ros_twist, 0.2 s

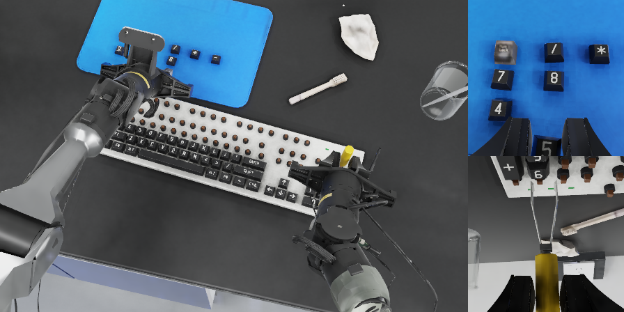R 475 -141 116, 79 -6 -60, 8 100 0, 13. L 605 211 50, 67 -4 -74, -7 -100 -1, 16. Camera 114 -38 990, 36 8 -93, 21 -98 0

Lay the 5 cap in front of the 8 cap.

right_twist: {linear: {x: 0.000, y: 0.000, z: 0.000}, angular: {x: 0.00, y: 0.00, z: 0.00}}
right_gripper: {position: 0.000}
left_twist: {linear: {x: 0.031, y: -0.011, z: -0.010}, angular: {x: -0.01, y: -0.06, z: -0.02}}
left_gripper: {position: 0.000}
